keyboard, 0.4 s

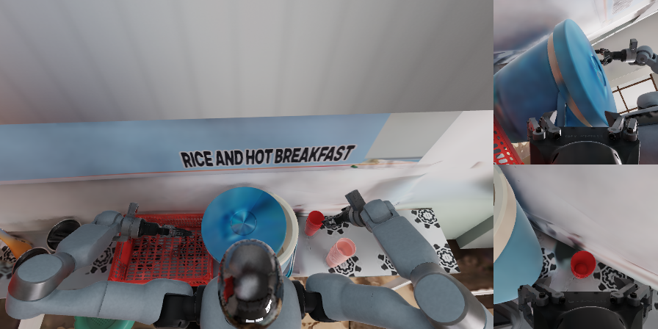R 340 1054 461, -20 90 39, 86 -3 50, 100. L -223 1023 377, 97 26 -2, 23 -88 -42, 80. Camera 1395, -1 83 56, 100 1 0

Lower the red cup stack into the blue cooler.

R> d4 f97 w6 i1 e12 L> d1 f1 s13 k13 q11 l12 x8
